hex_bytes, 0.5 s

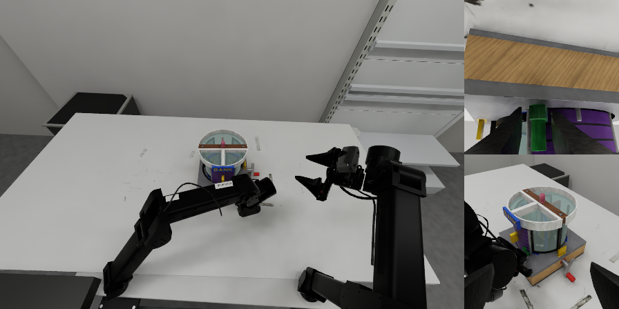R 229 446 327, -76 37 53, 57 0 82, 87. L 32 660 390, -18 72 67, -96 1 -28, 26. Camera 739, 3 77 64, 100 -3 0

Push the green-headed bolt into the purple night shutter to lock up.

80080080080080080000980E7FB7817FF8097FAB33
